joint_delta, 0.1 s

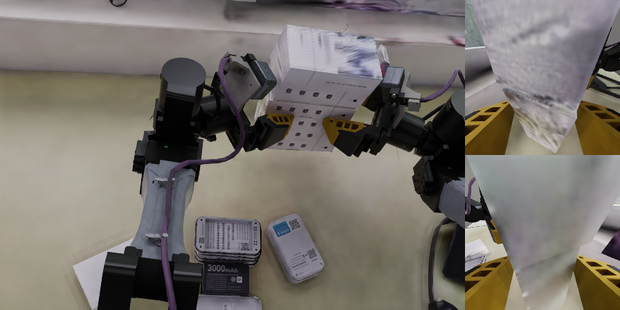R joints -4 137 96 36 -67 -4, 586 -124 163, 46 88 -4, 88 -47 -3, 75. L joints -10 143 111 20 59 8, 591 -21 166, 34 -93 -11, -94 -35 4, 73. Camera 152 199 847, 44 -19 -88, -9 -98 16

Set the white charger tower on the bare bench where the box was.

R525590645439522470460 L524575635468518503459
